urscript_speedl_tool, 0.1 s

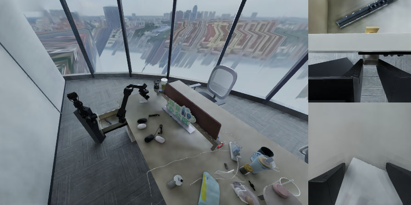R -126 976 1216, 26 95 19, 62 -1 -79, 64. L -783 1133 889, 33 92 22, 51 3 -86, 18. Camera 991, 0 66 75, 100 0 0

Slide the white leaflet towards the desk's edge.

speedl(in_tool([-0.096, 0.021, -0.035, -0.22, -0.08, 0.54]), a=5) # right
rq_move(64) # right
speedl(in_tool([0.000, 0.000, 0.000, 0.00, 0.00, 0.00]), a=5) # left
rq_move(218) # left
